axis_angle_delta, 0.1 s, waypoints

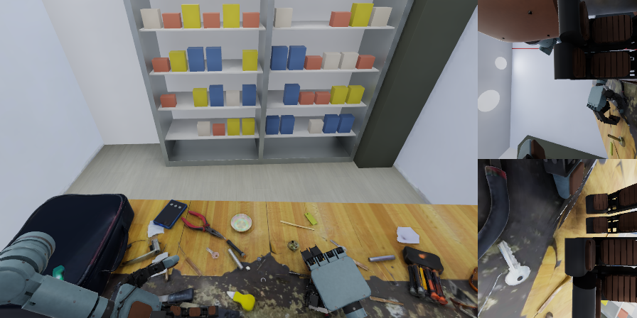R 374 -207 12, 33 -9 -94, -93 11 -34, 22, tips -72 -78 103, -73 -109 110, -51 -121 109, -14 -81 61, 5 -92 52. L 256 104 188, 22 -76 61, -39 -64 -66, 146, tips -81 47 121, -118 210 87, -92 222 82, -12 82 61, 8 92 53. Base. Camera 56 2 664, 79 0 -61, -1 -100 0

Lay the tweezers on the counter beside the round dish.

right position: 0.0 -0.1 0.0; rotation: 0.73 0.66 -0.18 0.6; gripper: 2.4; thumb: 0.0 0.0 0.0; middle: 0.0 0.0 0.0; ring: 0.0 0.0 0.1; little: 0.0 0.0 0.1
left position: 0.1 -0.1 0.1; rotation: 0.12 0.13 0.98 0.1; gripper: 14.7; thumb: 0.1 0.0 0.0; ring: 0.0 0.0 0.0; little: 0.0 0.0 0.0
base: 0.0 0.0 0.0
